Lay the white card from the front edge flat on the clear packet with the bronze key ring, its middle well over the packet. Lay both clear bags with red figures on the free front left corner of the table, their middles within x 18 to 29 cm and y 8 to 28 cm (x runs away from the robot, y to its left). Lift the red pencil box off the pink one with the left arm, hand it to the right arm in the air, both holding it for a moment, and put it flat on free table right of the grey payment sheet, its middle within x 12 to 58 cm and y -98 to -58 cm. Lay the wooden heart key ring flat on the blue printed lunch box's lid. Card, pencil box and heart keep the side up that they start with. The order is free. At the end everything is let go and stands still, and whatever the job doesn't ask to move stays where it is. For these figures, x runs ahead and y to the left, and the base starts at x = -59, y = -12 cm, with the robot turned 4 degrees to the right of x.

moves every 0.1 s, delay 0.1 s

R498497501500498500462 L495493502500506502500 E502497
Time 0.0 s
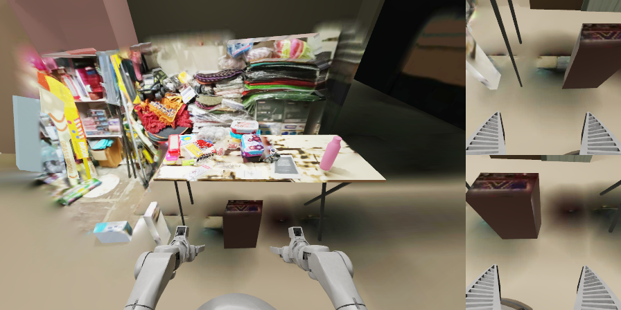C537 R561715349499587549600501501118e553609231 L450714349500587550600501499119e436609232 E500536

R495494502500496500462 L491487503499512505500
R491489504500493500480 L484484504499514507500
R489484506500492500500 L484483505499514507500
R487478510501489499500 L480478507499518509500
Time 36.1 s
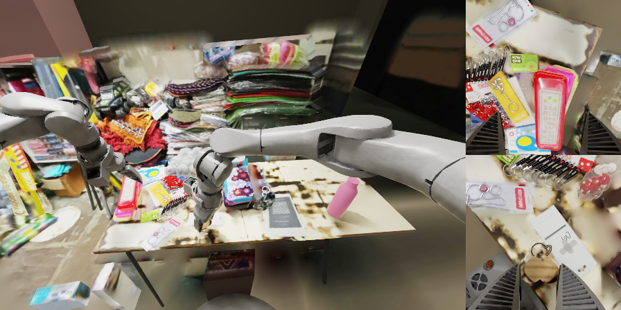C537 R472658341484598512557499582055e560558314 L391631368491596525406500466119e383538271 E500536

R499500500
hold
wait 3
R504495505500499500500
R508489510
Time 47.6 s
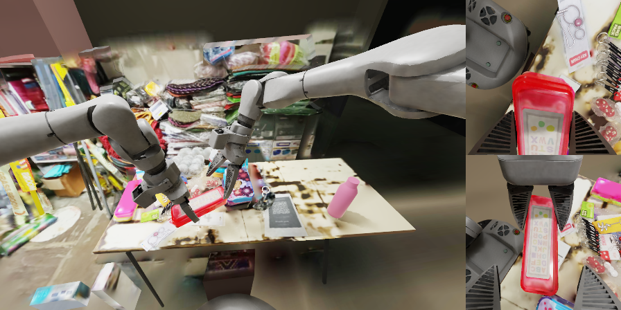C537 R484621356461589475445499584118e575526318 L464637343522596515446499584082e388531285 E500536

R497507498
R494513496
R492522492
R491529490500501499500
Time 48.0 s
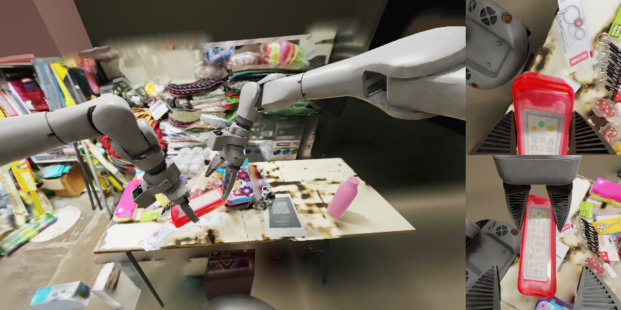C537 R481625355461589477446498584118e574528318 L464637343522596515446499584082e388531285 E500536

R491532489
R491531489
R494526491
R496521494
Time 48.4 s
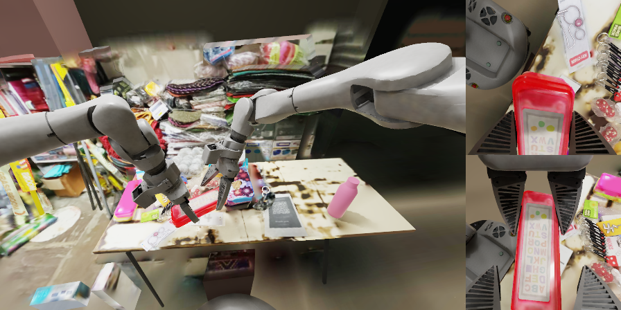C537 R477634351461589477446498584118e572531319 L464637343522596515446499584082e388531285 E500536

R499514497
R502508498
R503505500
R503505500
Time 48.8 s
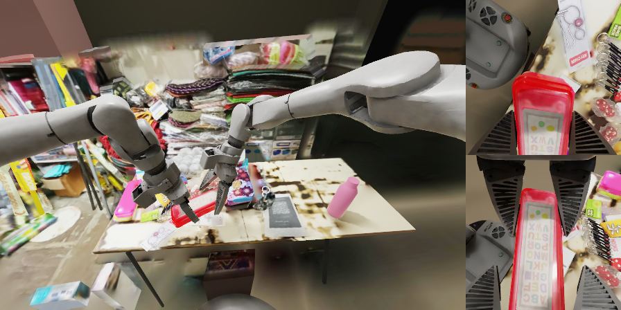C537 R477636351461589476446498584118e571533319 L464637343522596515446499584082e388531285 E500536

R503505500
R503505500
R502503500
R501502500
hold
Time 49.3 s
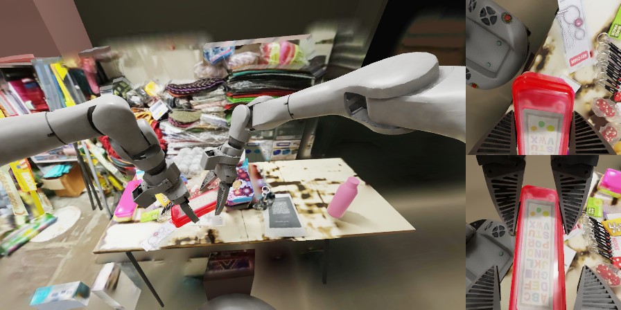C537 R477637351461589476446499584118e571534319 L464637343522596515446499584082e388531285 E500536

R501501500500501500492
R501500500500501500492
R500499499499500500484
R499499500500500500484
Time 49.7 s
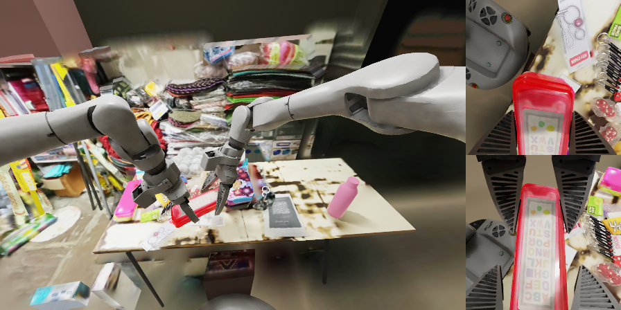C537 R478638351462589477447499585104e571534319 L464637343522596515446499584082e388531285 E500536

R498499499500500500484
R499499499500500501484
R500499501500500500484
R499499501500500500484
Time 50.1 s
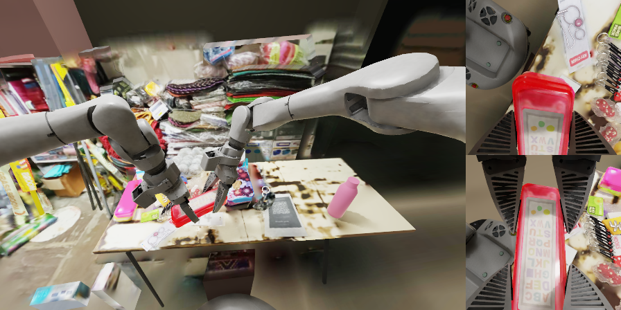C537 R477638351462589477446499584081e571534319 L464637343522596515446499584082e388531285 E500536

R499499500500500500484
R500499500500500500492
R500499500500500500492
R500499500500500500492
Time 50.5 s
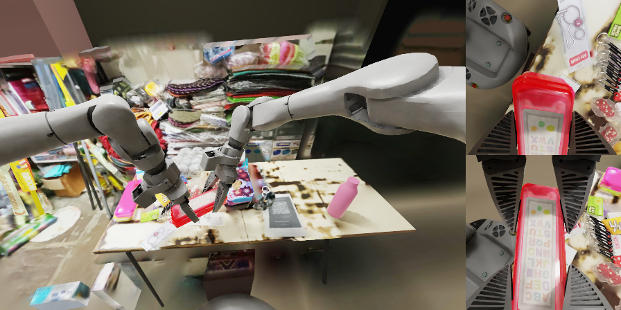C537 R477638351462589477446499584081e571534319 L464637343522596515446499584082e388531285 E500536

hold
hold
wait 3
L500500500500500500534
L500500500500500500534
